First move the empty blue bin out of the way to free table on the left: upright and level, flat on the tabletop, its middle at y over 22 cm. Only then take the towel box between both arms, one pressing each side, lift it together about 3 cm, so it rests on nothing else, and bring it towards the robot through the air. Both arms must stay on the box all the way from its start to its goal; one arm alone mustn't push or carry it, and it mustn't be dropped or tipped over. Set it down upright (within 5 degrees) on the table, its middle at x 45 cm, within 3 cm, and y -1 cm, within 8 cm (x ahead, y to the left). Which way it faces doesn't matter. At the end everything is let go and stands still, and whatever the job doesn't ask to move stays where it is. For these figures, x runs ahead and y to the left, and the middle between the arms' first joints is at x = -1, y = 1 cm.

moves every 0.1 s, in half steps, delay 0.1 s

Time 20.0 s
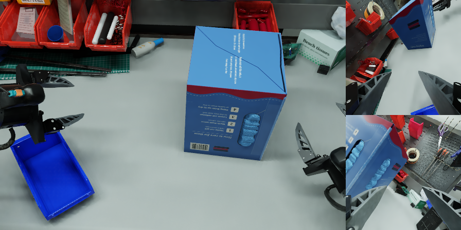C551 R573628356472490596577438515077e618593223 L454626363566547558528556422060e376590246

R497490514505488482500 L555486512518512501507
R493490515506482477500 L564486519524512504507
R497492514505486482500 L559490509520512502500
R497492514504488480500 L559492509520512502508
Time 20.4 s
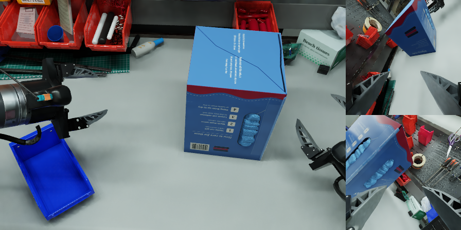C551 R572626358461492592565427521077e618593225 L466624366570540559520568429068e377595252

R489492515506482475500 L566494517524514504507
R495490514505486484500 L557496508516512501500e514542531
R495492514505488482500 L551496512518512501500e516544531
R487494513506482473500 L562494519526514504500
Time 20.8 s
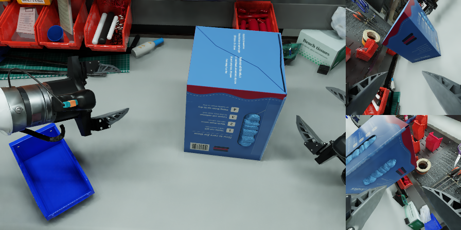C551 R570625361450495587551418525077e618594227 L477623369574534558513578438075e380601258

R493492513505486482500 L549496510516510501500
R495494512505486482500 L545498509516510501500
R489498511506484477500 L549498516522512504500
R495494512505488484500 L545502509516510503500
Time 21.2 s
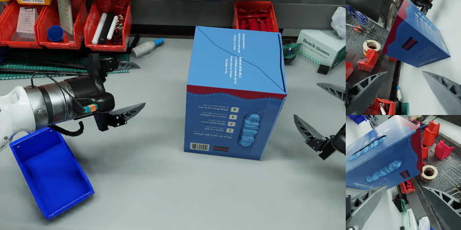C551 R568625362440501580535410527077e618594231 L486623371578527557506586450075e383608263

R493496511503488486500 L533500509516510501500
R491498509505488484500 L533502509518510501500
R491496509505488484500 L531504508514508501500
R492498507503490488500 L526502504510508501500
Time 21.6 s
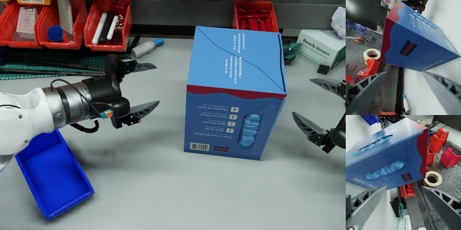C551 R566625364433507574521406528077e618594235 L493624373581522554501592461075e387612268

R494496506503492490500 L521500506510506501500
R494500504503492488500 L519500507512506501500
R494498504503492488500 L518502503510506501500
R494498506503492490500 L518502503510506501500
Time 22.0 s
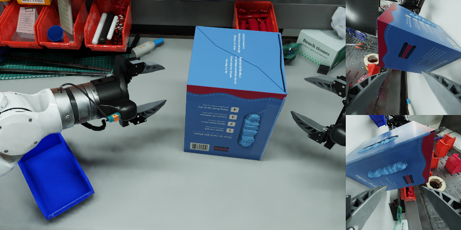C551 R565625365430511570511404527077e617594238 L497625374583519552498595468075e389615270

R492498507503492490500 L518500505510506501500
R494498504501494492500 L514500505508506501500
R498496502 L508498501
L504498500
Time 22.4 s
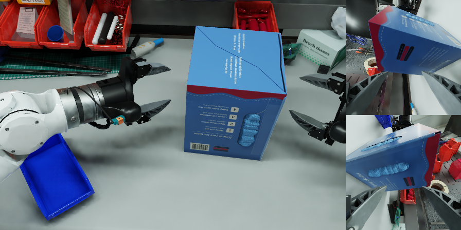C551 R564625365427515567504404526077e617594241 L499625375585517550496596474075e390616272

L504498500
L504498500
L504498500
L504498500
hold
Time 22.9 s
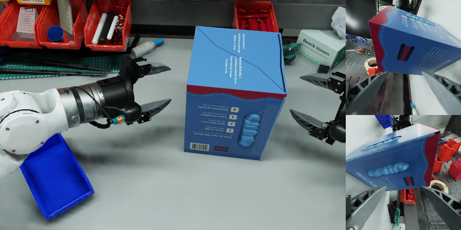C551 R564625366427515567504404526077e617594241 L500625375585517550496597474075e391616272

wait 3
R479500514 L521500506
R460500527 L541500515500498500500
R450498524 L547500510
R451498516 L542500503
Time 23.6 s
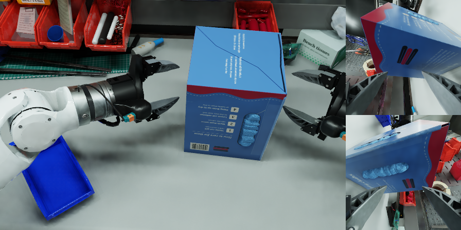C551 R559625369427515567504403526077e616594243 L505625377585517550496597475075e394618275

R462498505 L532500496
R470498496 L525496488
R469498492 L529496480
R461496487 L538494471
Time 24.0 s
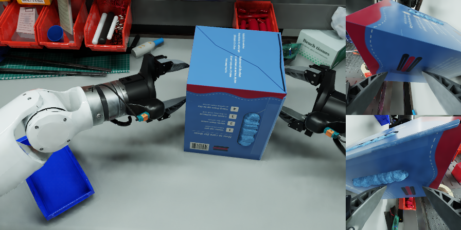C551 R554625371429515568504403526077e616594245 L510625377583517552496597474075e396619277

R453484484500492502500 L545482462
R444470480500490502500 L551468456500508496500
R446450478500490504500 L547448456500510496500
R444430474502488506500 L543428457502512494500
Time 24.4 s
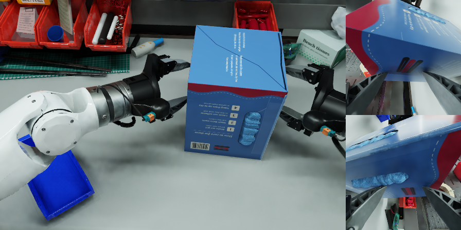C551 R554625371431518570503404528077e616594243 L511624377581520556495596473075e396619277

R426426456506486506500 L525426436506514494500e489496489
R409440435506486504500 L505438415506514494500e469492466
R411462441502484504500 L510462427502512494500
R409470437502484506500 L508472425502512494500
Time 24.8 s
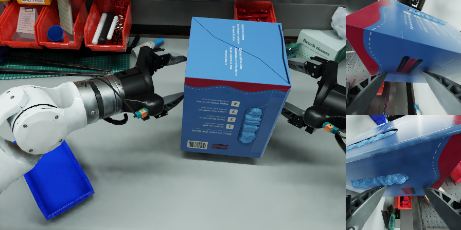C551 R551617367432518571503404527077e618592238 L507616372581519556495596473075e392617274

R400474424504484506500 L499476412504512496500
R404476429504484506500 L504476419504512496500
R406480427502484506500 L506480417502514494500
R399480420502484504500 L497482408502514494500
